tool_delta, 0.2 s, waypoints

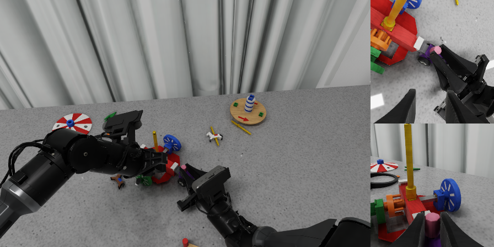R 3 593 361, -59 8 80, 80 -2 59, 13. L -69 502 315, 47 82 34, 88 -44 -16, 26. Camera 654, 0 75 66, 100 0 0

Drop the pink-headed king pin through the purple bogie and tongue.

R499500500501498500511 L500501500499500501499
